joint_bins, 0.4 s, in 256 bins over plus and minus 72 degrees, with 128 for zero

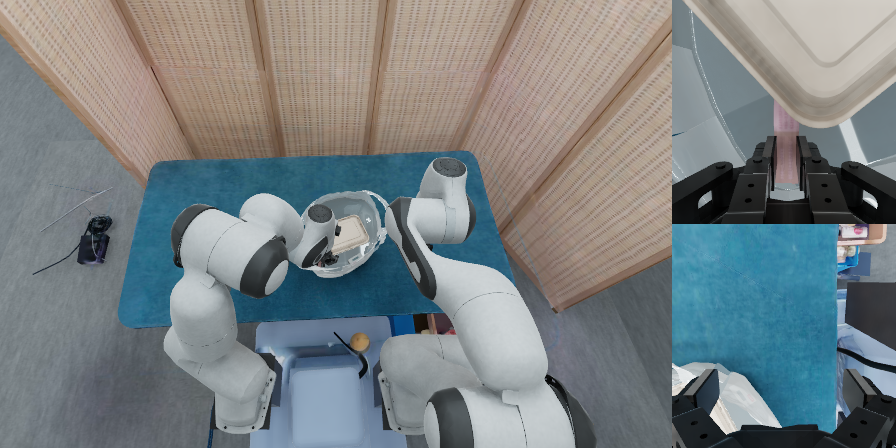R joints 0 -39 0 -155 0 113 45, 322 -253 286, -5 0 -100, -100 0 5, 85. L joints -30 15 0 -148 2 161 -58, 374 31 22, -2 2 -100, -34 -94 -2, 14. Camera -134 -8 1198, 49 -1 -87, 0 -100 2

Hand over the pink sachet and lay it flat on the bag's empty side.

128 128 128 128 128 128 128 255 126 127 130 132 135 114 121 0
